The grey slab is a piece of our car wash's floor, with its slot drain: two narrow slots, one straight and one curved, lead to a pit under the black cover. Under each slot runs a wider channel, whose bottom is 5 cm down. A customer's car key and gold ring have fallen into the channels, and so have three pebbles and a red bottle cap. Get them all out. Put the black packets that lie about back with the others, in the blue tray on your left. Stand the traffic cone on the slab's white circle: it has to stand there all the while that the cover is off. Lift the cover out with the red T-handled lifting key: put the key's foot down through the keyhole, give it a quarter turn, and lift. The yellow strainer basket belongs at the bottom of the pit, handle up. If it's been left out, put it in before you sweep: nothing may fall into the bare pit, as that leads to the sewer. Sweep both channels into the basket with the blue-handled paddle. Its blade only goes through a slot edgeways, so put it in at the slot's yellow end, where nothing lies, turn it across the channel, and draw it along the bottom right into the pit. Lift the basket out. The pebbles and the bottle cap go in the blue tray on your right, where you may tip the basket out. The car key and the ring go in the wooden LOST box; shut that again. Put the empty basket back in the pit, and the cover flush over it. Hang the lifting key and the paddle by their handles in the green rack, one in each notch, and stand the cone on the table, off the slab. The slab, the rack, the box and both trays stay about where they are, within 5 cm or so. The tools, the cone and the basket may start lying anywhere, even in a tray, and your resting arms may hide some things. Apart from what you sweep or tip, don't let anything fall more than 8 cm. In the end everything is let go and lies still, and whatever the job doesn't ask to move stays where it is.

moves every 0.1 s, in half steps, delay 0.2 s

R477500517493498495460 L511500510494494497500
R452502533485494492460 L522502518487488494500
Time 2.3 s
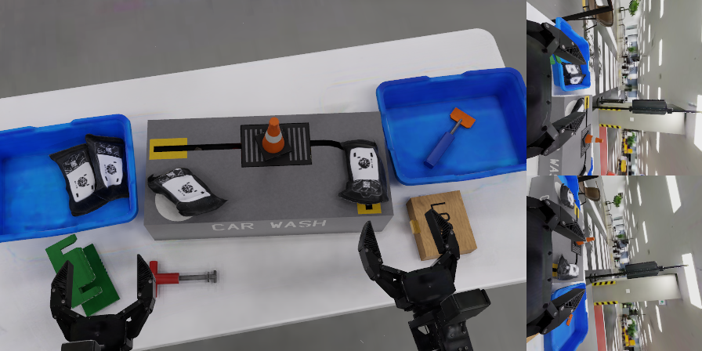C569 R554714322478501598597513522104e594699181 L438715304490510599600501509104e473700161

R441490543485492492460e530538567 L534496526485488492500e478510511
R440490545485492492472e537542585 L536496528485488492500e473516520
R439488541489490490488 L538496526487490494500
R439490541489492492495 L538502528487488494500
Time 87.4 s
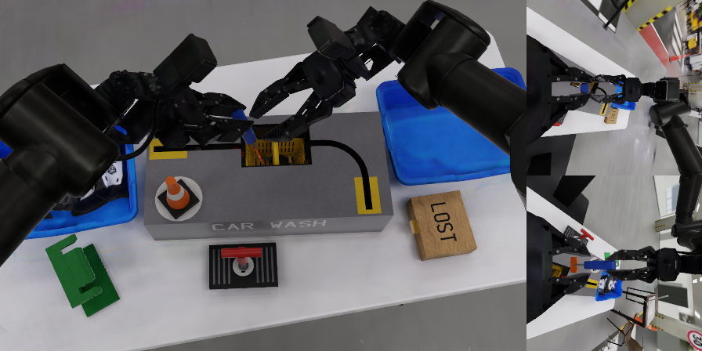C569 R499707351422553466461500592042e585648301 L493694349564571530543500410024e413648259

R511488508
R511488508
R511488508
R511488506
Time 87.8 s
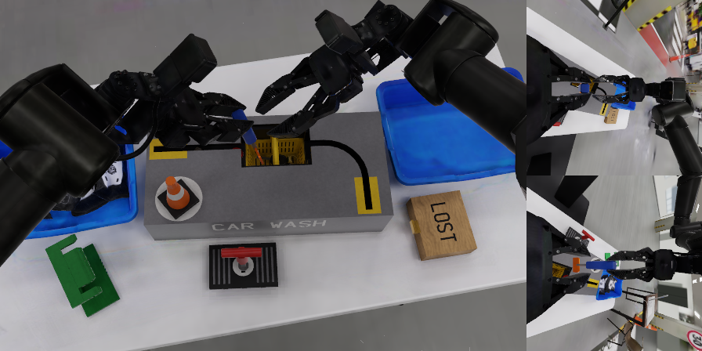C569 R501705352422553466460500592042e586647301 L493694349564571530543500410024e413648259

R507492505
R502494502
R498496500
R498496500
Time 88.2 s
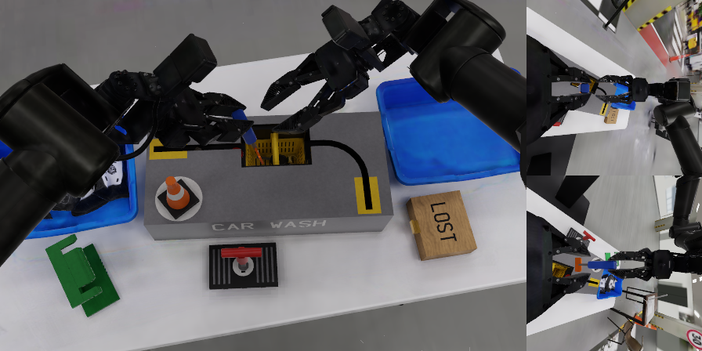C569 R503704353422553467461500592042e587647301 L493694349564571530543500410024e413648259

R498496502
hold
hold
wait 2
R515490506 L489504504500492500490
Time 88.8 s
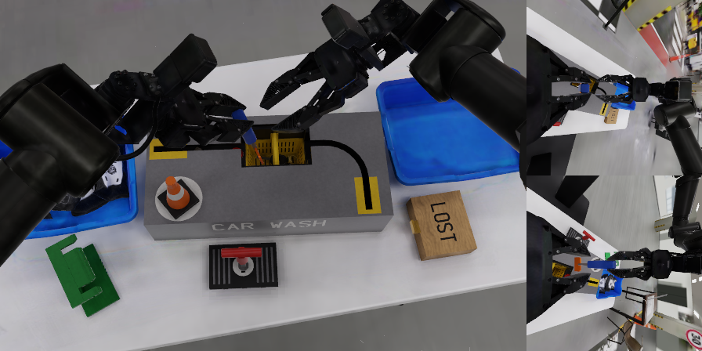C569 R503703353422553467461500592042e587647301 L493694349564571530543500410024e412648258

R532478513 L481508507498484502490
R524482514 L470512508495474503490
R509492509 L466514511495468503490
L462516510495466503490
L462516510495466503490
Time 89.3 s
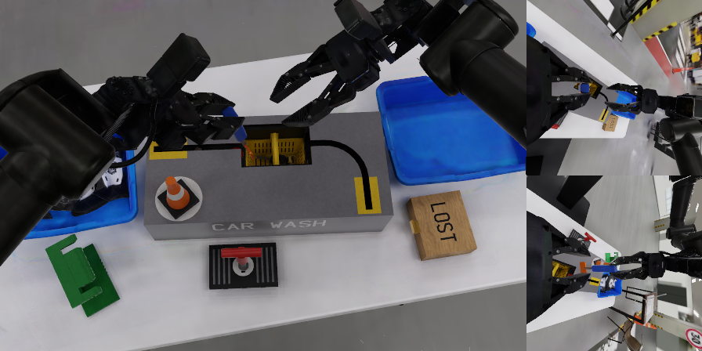C569 R507701355422553467461500592042e588646301 L487697352556573540559499419024e412649258

L462516510495466503490
L460516512496466501490
L462516512496466501490
L462518512495464503490
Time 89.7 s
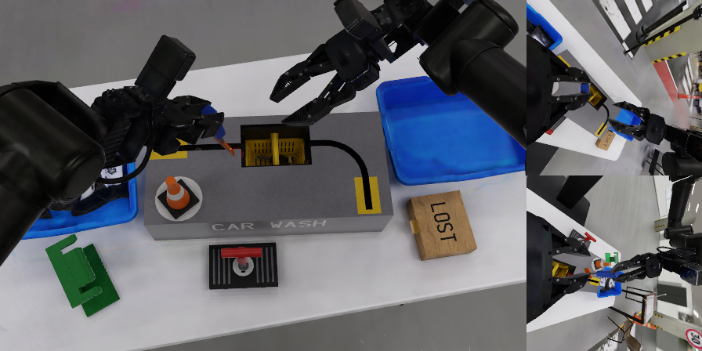C569 R507700355422553467461500592042e587646301 L479700354543575550576499435024e411652257

L464518513493464503490e513528506
L462518512494466501490
L464518513496466501490
L462518512495464503490
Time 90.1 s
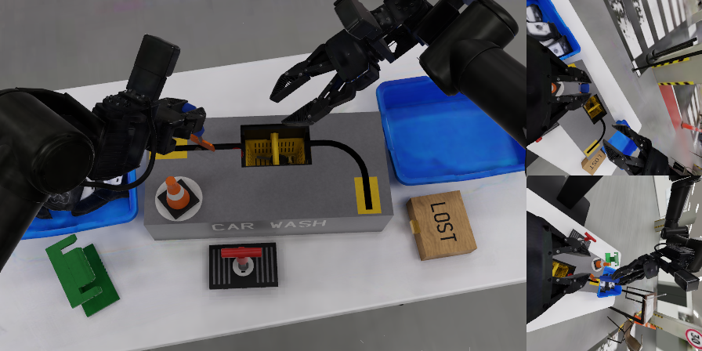C569 R507700355422553467461500592042e587646301 L470703357527578557591500458024e413657257

L466518511494466501490
L468516511496470501490
L478512509498480502490
L485510504498484502490
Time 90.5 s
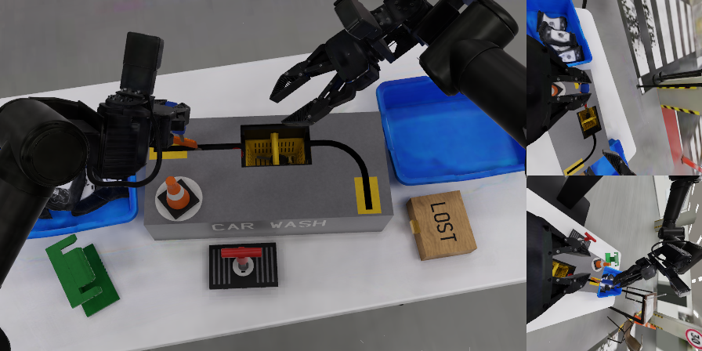C569 R507701355422553467461500592042e587646301 L461707361508580560599502485024e415660258

L485510504498484502490
L487512504496488499490
L490510502498490500490
L490506502498490502490
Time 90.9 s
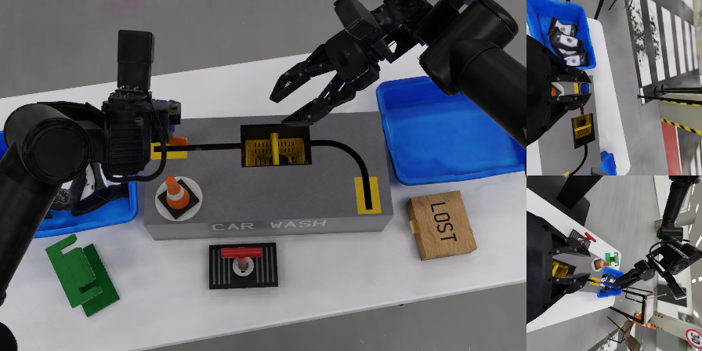C569 R507701355422553467461500592042e587646301 L458708362501581559600502495024e416662259

L494506501498492502490
L491506505498490502490
L491506503500490502490
L498504500
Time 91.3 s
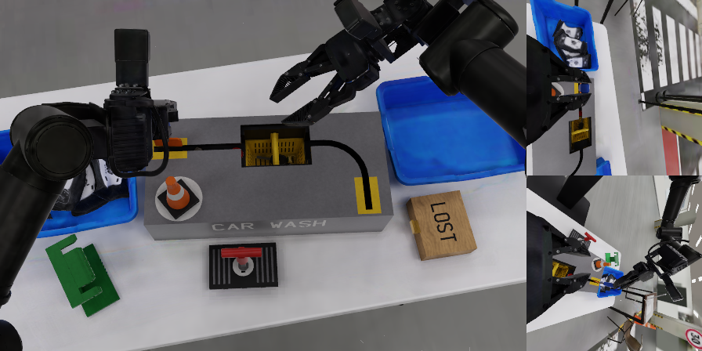C569 R507701355422553467461500592042e587646301 L455709362496581558600503503024e417662259

L504502499
L504500499
hold
hold
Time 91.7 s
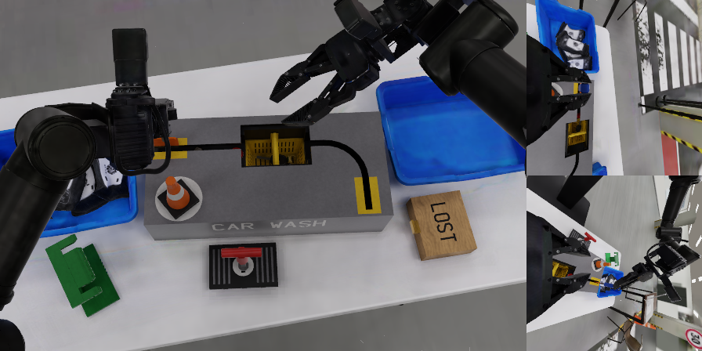C569 R507701355422553467461500592042e587646301 L454710363494581558600503506024e417663260

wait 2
L500506500498502498490
L500512500
L496516501
L498514500500498498490
L498514500
L498514500
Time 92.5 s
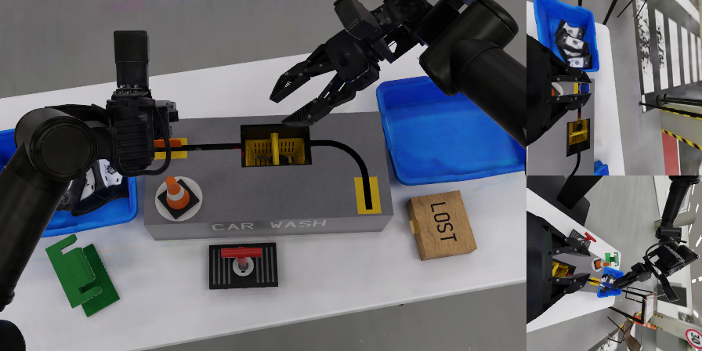C569 R507701355422553467461500592042e587646301 L455712363495582557600502505024e417663259

L496510501
L498512500
L496514499
L498514500
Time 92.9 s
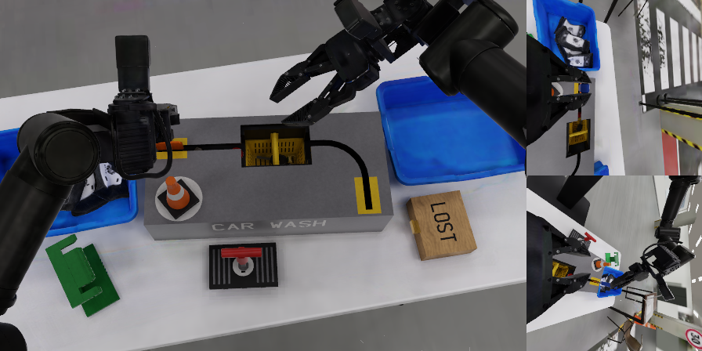C569 R507701355422553467461500592042e587646301 L455714363496582557600502505024e418665259

L496514499
L498514502
L498514500
L498514500
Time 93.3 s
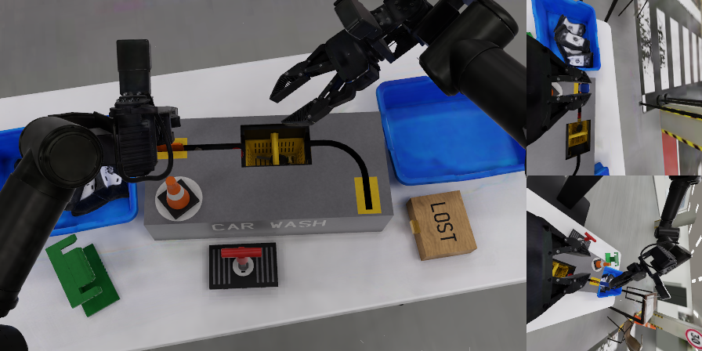C569 R507701355422553467461500592042e587646301 L455717363496582557600502505024e418666258

L498516500
L498514500
L498512500
L498514500
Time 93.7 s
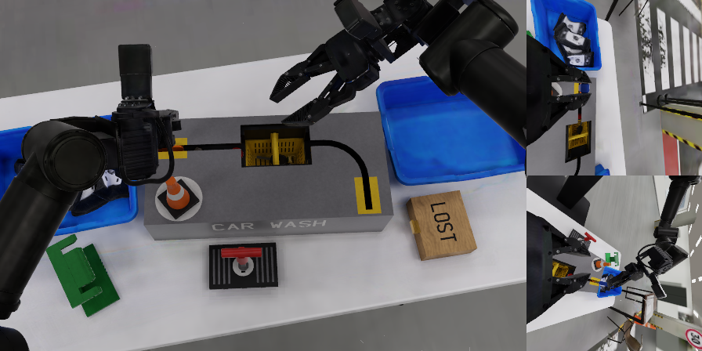C569 R507701355422553467461500592042e587646301 L455719363495582557600502506024e418667258

L498514500
L498514500
L498514502
L498514500
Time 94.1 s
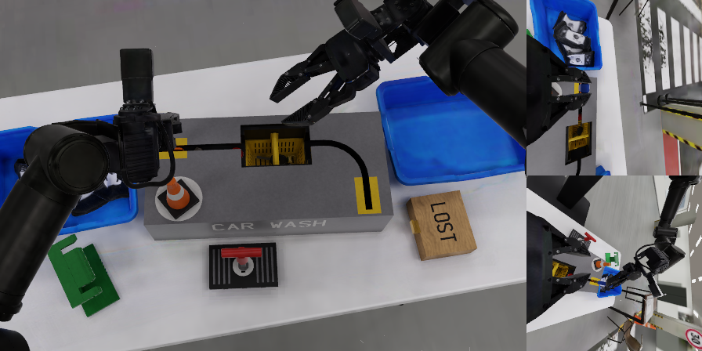C569 R507701355422553467461500592042e587646301 L455722363496582557600502505024e418668258

L498514500
L498516500
L498512500
L498508500
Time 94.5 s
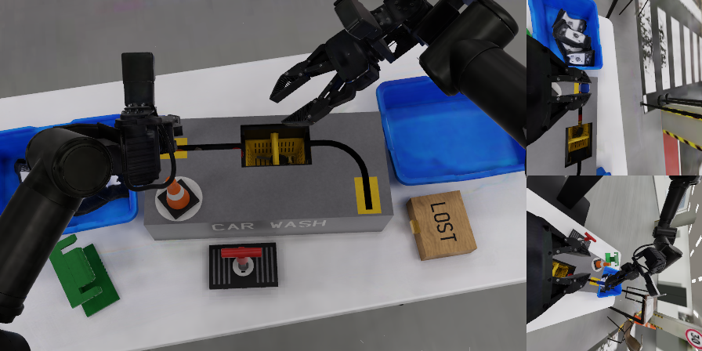C569 R507701355422553467461500592042e587646301 L455724363496582558600502505024e418668257

L498506502
L498508502
L498510502
L498512500
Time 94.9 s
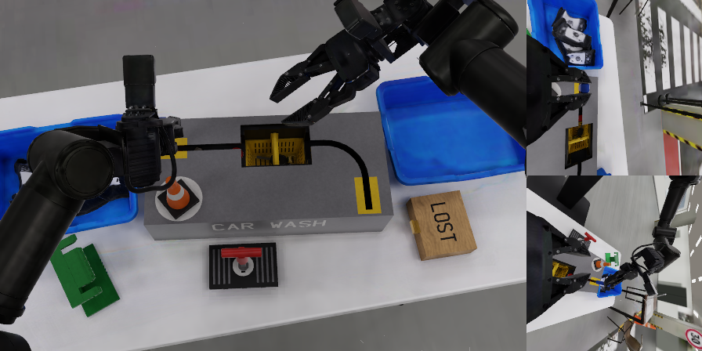C569 R507701355422553467461500592042e587646301 L455725363496582558600502505024e418669257

L500500500
L500500500
hold
hold
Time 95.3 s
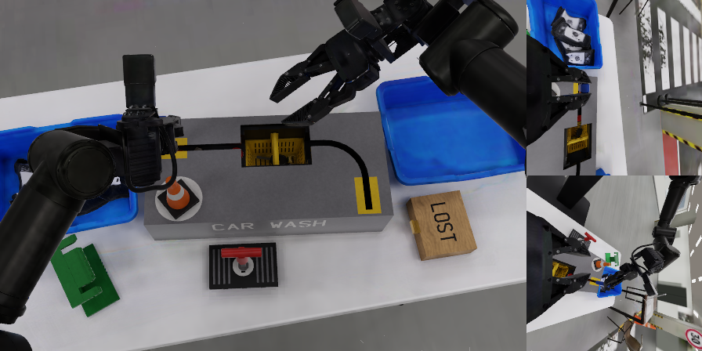C569 R507701355422553467461500592042e588646301 L455725363495581558600502506024e418669257

hold
R508504499500508498500 L498502500502508500490
R514506498500516498500 L496502499500516500490
R529508496499524496500 L494500497500524500490
R533510495499532496500 L494500497500532502490
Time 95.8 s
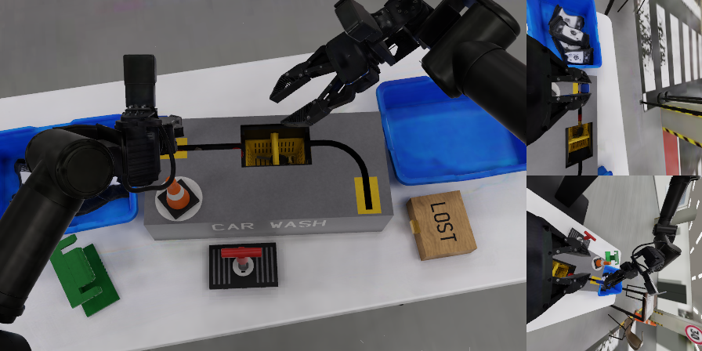C569 R508701355421553470465500594042e591644300 L456725363498581558600501501024e418668257

R538510492499534496500 L492500497500534502490
R538510490497532495500 L492500497500534502490
R536510489497532495500 L492500499500536502490
R536512491498534498500 L492500499500536502490
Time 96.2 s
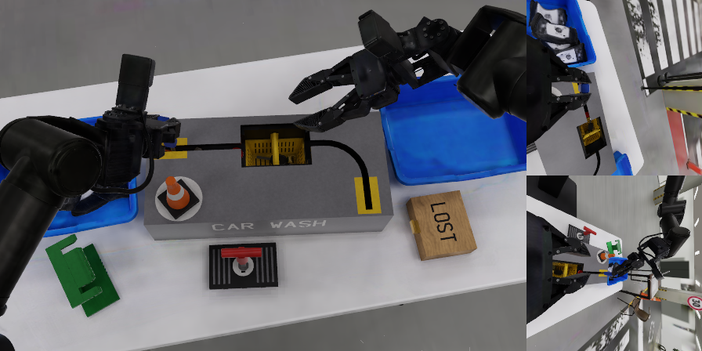C569 R515704356417555490489501599042e608637295 L456725363513581557597500477024e415664257

R536512491498534498500 L492500499499534504490
R536512491497534495500 L492500499500534502490
R534510491497534495500 L494500499500536502490
R534510491498534498500 L490500500502536502490
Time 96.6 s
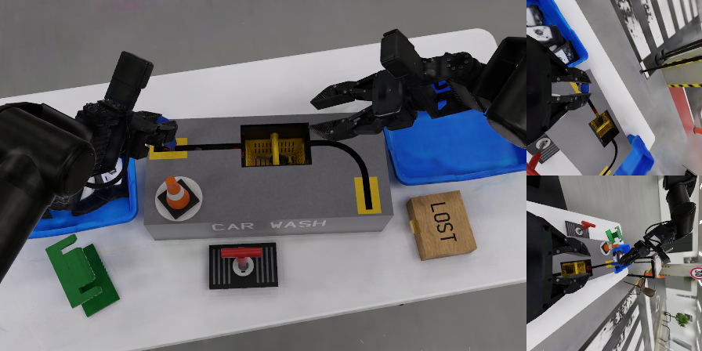C569 R522707356419557511515502599042e621633288 L457725362528581551587500451024e413658257

R536512491498536498500 L492500501502536502490
R536512491497536495500 L490502500500534502490
R534512491497534495500 L492500501500534502490
R533510493498534498500 L496500501502536502490
